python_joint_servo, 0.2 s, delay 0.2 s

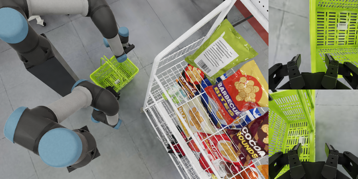R joints -144 54 43 -229 -94 24, 284 105 187, 57 34 -75, 26 -94 -22, 53. L joints -180 30 54 -167 -96 75, 487 362 184, -11 -10 -99, -96 -26 13, 55. Camera 197 -365 1726, 14 26 -96, 88 -47 0
right.servo_j([-2.518, 0.942, 0.759, -3.993, -1.634, 0.412])
right.gripper.move(0.053)
left.servo_j([-3.139, 0.516, 0.941, -2.914, -1.668, 1.307])
left.gripper.move(0.055)

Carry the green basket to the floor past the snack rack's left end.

right.servo_j([-2.563, 0.772, 1.090, -4.163, -1.608, 0.375])
right.gripper.move(0.064)
left.servo_j([-3.135, 0.347, 1.159, -2.963, -1.668, 1.310])
left.gripper.move(0.064)
